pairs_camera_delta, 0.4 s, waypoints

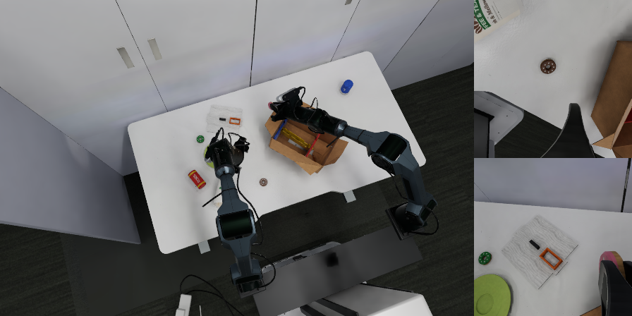R 143 -200 1332, -59 -33 73, 77 -50 40, 9. L 16 6 1254, 30 13 94, 37 -93 1, 53. Camera 1455, 0 -28 -96

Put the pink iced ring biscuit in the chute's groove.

R: position x=+58 y=+27 z=+35 rotation rx=-10.7 ry=+21.5 rz=-18.4 grip=-4 | L: position x=+72 y=+53 z=+141 rotation rx=-11.8 ry=-2.1 rz=+2.9 grip=+1
